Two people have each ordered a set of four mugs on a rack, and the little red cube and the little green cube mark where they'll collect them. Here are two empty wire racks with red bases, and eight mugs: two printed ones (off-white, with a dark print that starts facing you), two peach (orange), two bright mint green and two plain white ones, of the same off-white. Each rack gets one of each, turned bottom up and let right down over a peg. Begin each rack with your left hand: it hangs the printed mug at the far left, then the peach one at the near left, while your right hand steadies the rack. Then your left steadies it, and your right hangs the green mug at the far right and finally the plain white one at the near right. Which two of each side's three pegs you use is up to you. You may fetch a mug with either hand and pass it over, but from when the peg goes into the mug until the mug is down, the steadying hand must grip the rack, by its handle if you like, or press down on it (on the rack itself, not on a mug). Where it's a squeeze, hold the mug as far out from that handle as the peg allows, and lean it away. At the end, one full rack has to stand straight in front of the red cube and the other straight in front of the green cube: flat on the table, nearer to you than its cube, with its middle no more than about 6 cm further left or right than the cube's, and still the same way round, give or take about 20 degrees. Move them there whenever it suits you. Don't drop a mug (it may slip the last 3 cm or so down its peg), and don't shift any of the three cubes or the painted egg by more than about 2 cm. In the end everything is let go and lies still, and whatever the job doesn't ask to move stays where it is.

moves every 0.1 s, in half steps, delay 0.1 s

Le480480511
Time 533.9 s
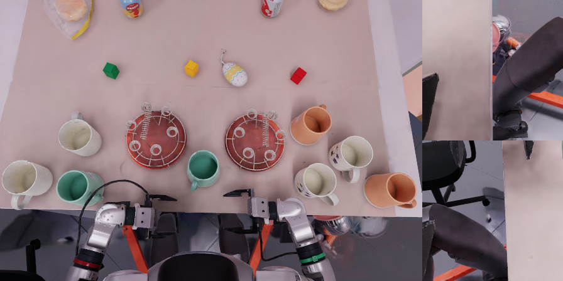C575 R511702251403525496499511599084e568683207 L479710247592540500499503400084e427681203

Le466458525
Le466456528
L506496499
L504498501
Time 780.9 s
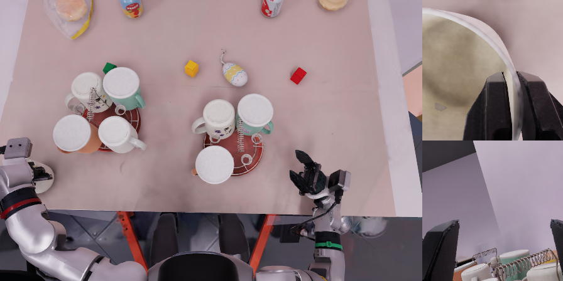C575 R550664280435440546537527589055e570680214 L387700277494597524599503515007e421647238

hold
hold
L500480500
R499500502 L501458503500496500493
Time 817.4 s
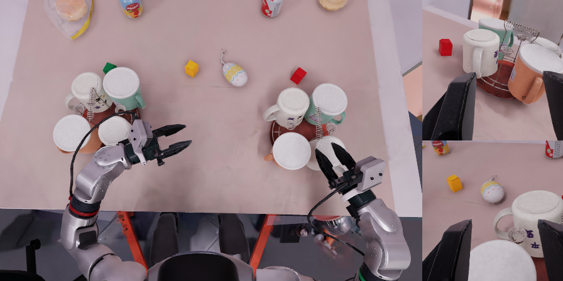C575 R564653286460523589591515538039e579661206 L489659293593502538537477410039e427672238

R504506491
R506508495
R507508497
R506508499
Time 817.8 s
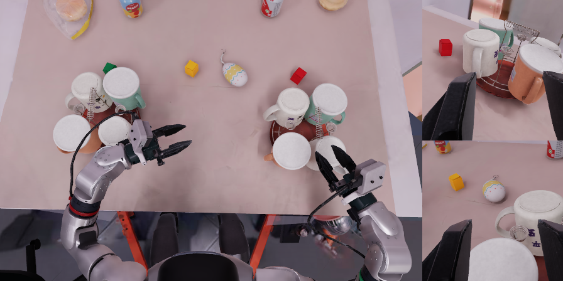C575 R564652284459523588591514539039e579661206 L489659293593502538537477410039e427672238

R507510500
R507510500
R506508499
R503506499
R503504499
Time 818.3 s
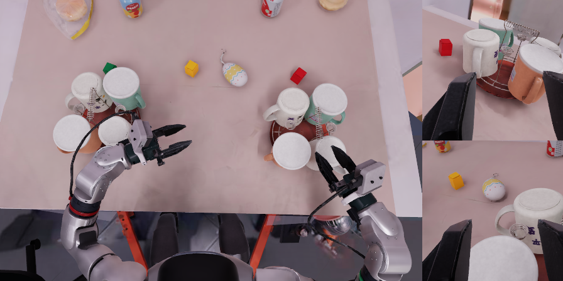C575 R564653284459524588591515538039e579661205 L489659293593502538537477410039e427672238

hold
hold
hold
hold
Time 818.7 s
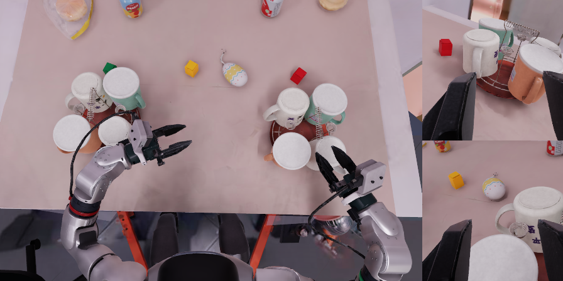C575 R564653284459524588591515538039e579661205 L489659293593502538537477410039e427672238

hold
hold
hold
hold
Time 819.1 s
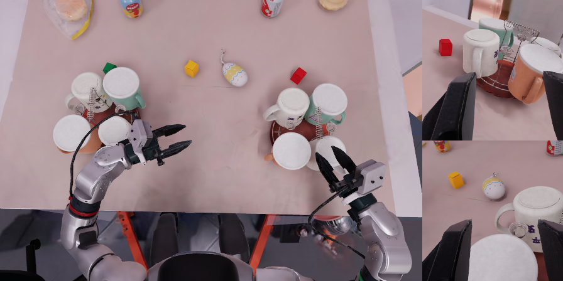C575 R564653284459524588591515538039e579661205 L489659293593502538537477410039e427672238

hold
hold
hold
hold
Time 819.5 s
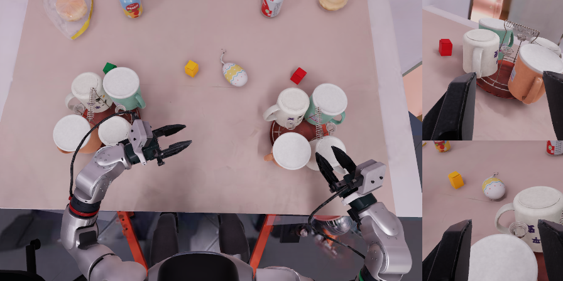C575 R564653284459524588591515538039e579661205 L489659293593502538537477410039e427672238

hold
hold
hold
hold
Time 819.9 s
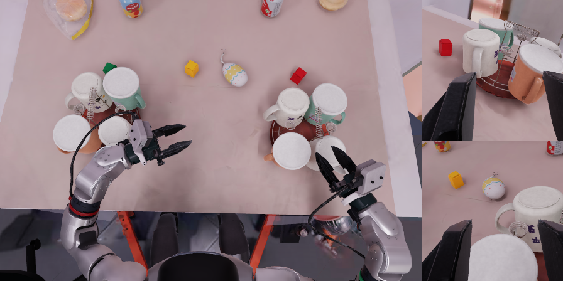C575 R564653284459524588591515538039e579661205 L489659293593502538537477410039e427672238

done
